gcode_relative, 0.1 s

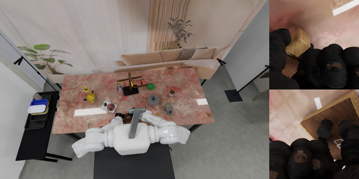R 314 -22 40, -12 14 -98, -77 -64 0, 36, tips 7 -121 201, 5 -171 199, 8 -122 129, 21 -120 123, 32 -118 111. L 275 99 21, -18 -27 -95, 95 22 -24, 35, tips -11 118 190, -11 168 192, -1 122 125, 9 123 120, 18 125 100. Camera -197 -17 1426, 50 -3 -86, -9 -100 -2

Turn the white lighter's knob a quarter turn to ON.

T1 G91 G1 X1.1 Y-0.4 Z2.0 A0.0 B-0.1 C0.0 S38.6
T2 G91 G1 X0.8 Y-0.3 Z2.2 A0.0 B-0.2 C0.0 S38.4
